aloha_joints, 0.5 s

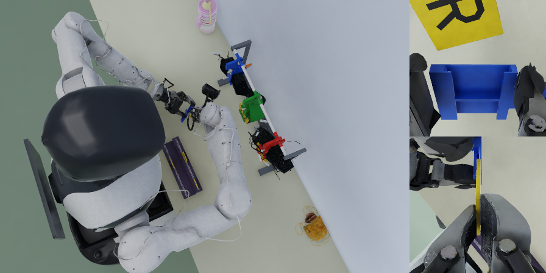R joints -1 -88 -15 -77 31 20 49, 324 169 153, -17 48 -86, 63 -62 -47, 2. L joints 74 -14 -24 -111 76 13 13, 316 216 99, 62 -63 -46, -77 -40 -50, 61. Camera 193 -221 1330, 11 23 -97, 92 -40 1
[1.297, -0.242, -0.411, -1.943, 1.325, 0.223, 0.228, 0.51, -0.011, -1.531, -0.260, -1.340, 0.547, 0.341, 0.847, 0.02]

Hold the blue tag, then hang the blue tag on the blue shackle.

[1.298, -0.248, -0.412, -1.938, 1.326, 0.223, 0.230, 0.17, -0.031, -1.561, -0.270, -1.298, 0.539, 0.327, 0.842, 0.00]
